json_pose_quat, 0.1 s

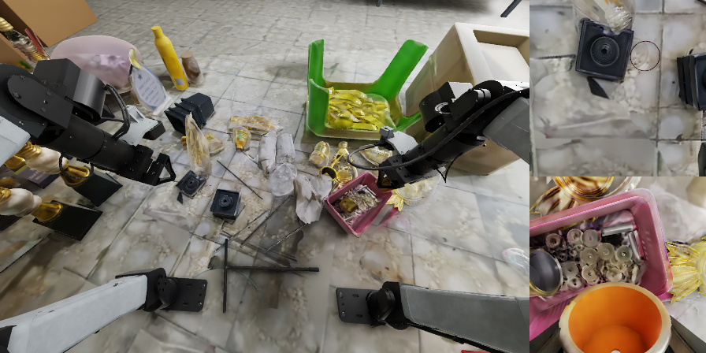R 284 -304 139, 7 1 -100, 35 -94 2, 54. L 256 291 198, 24 -7 -97, -26 -97 1, 97. Camera 53 4 541, 50 5 -87, 5 -100 -2
{"right": {"position": [0.284, -0.304, 0.139], "rotation": [0.002, 0.984, 0.176, 0.034], "gripper": 0.054}, "left": {"position": [0.256, 0.291, 0.198], "rotation": [0.020, 0.984, -0.130, 0.122], "gripper": 0.097}}

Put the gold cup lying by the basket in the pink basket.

{"right": {"position": [0.287, -0.297, 0.130], "rotation": [0.000, 0.967, 0.255, 0.008], "gripper": 0.051}, "left": {"rotation": [0.020, 0.984, -0.131, 0.121], "gripper": 0.098}}
